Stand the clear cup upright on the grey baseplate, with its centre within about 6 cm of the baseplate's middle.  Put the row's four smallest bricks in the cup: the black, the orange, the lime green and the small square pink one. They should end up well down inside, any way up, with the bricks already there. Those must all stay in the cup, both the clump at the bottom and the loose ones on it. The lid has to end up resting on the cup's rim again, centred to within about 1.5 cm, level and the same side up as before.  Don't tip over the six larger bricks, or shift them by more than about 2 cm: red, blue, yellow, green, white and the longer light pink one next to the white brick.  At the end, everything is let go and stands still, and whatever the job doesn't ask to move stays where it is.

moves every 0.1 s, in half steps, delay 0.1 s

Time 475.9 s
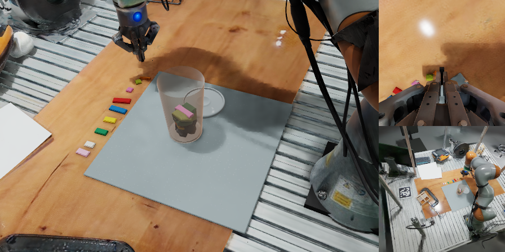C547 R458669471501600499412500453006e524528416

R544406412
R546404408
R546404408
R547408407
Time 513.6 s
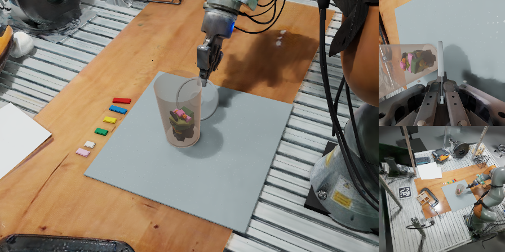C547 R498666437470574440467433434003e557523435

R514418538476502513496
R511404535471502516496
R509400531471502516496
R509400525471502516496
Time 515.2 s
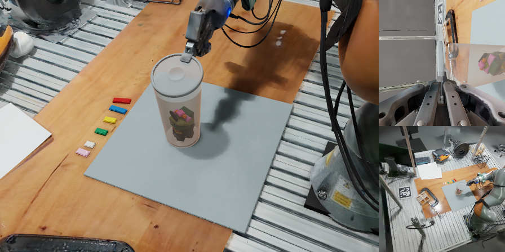C547 R490634421456528415487404475003e564531445

hold
R498508496
R497516494
R498518496
R500518497
R501508499501498499514
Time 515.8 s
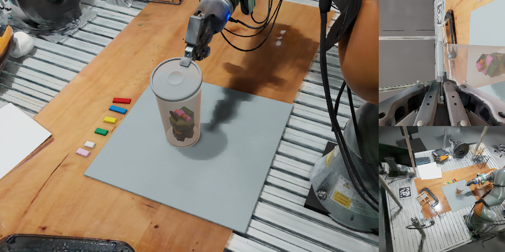C547 R489637421456528415488404475003e564532446

R501500499503498497508
R497496497513500493514
R497498494521500490505
R498492490529500486511
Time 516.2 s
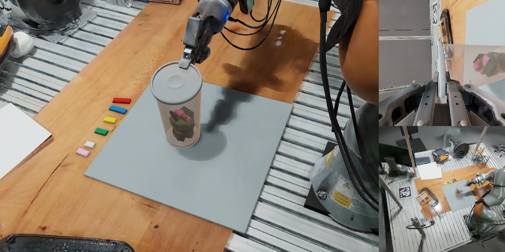C547 R489638420458534416484406470015e563529443

R498494490535500483507
R497490489535498483512
R495490490535498483506
R497494494536498485508
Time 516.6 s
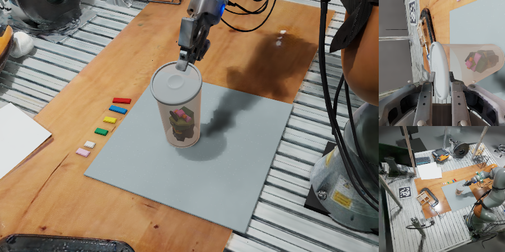C547 R488638418463557427473418449027e562516426

R498496496536498485500
R503494500529500486500
R506492505524498489500
R509494517515500492500
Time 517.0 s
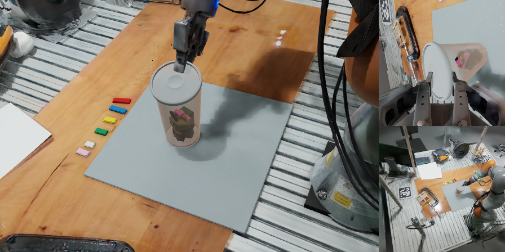C547 R489638418471576442466435432032e563507410

R508492518508500497500
R509494522
R509494522
R508496518
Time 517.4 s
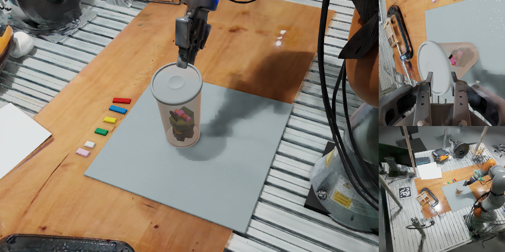C547 R490637420473580446464440429032e564505406

R505500510
R503500506
R503500503
R503500503
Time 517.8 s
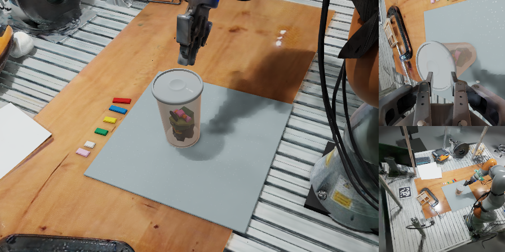C547 R491636422473580446464440429032e564505407

R502500504
R502500504
R503500503
R503500503
R503500503
R503500503
R503500503
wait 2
R506496511
R512494522
R518480545500500500540
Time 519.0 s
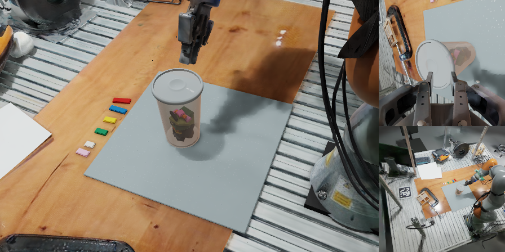C547 R492636423473580446464440429032e564505407

R526470557500500500540
R527460570501502501540
R530456573501502501540
R521468556501502501532
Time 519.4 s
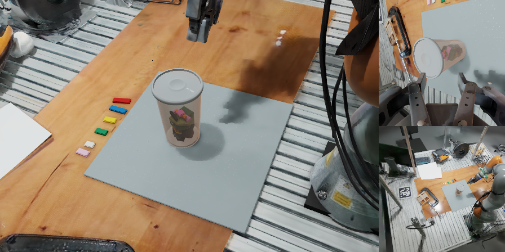C547 R497629434473580445465439429061e565506409

R512482536500502500520
R505492515500500500508
R500498508
hold
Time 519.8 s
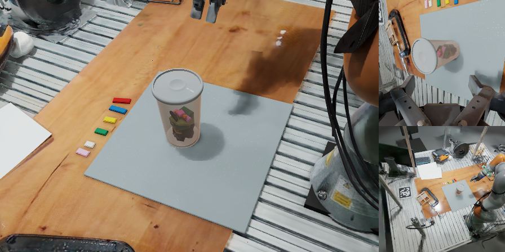C547 R500625440473580446465440429087e566507411

hold
hold
hold
hold
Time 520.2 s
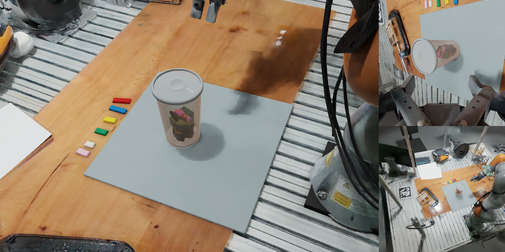C547 R500625441473580446465440429087e566507411

hold
hold
hold
hold
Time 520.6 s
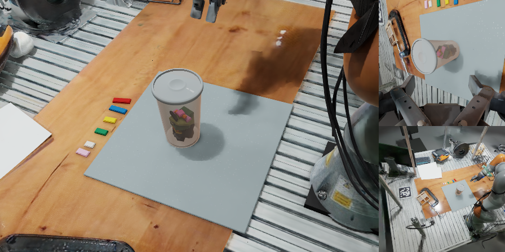C547 R500625441473580446465440429087e566507411

hold
hold
hold
hold
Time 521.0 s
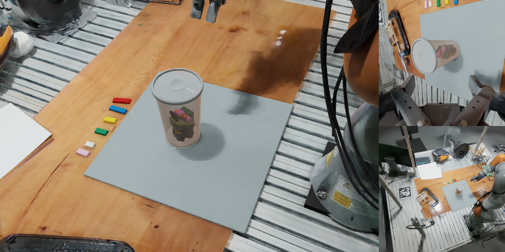C547 R500625441473580446465440429087e566507411

done
